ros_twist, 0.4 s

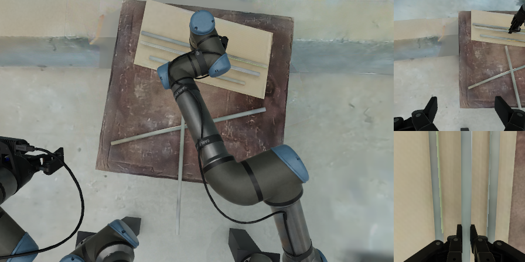R 803 -7 46, 0 0 -100, -98 18 0, 15. L 376 357 422, 47 -3 -88, -2 -100 3, 88. Camera 366 -53 1231, 12 2 -99, 11 -99 -1

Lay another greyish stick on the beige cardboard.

right_twist: {linear: {x: 0.001, y: 0.000, z: -0.024}, angular: {x: 0.00, y: 0.00, z: 0.00}}
right_gripper: {position: 0.003}
left_twist: {linear: {x: 0.000, y: 0.000, z: 0.000}, angular: {x: 0.00, y: 0.00, z: 0.00}}
left_gripper: {position: 0.088}
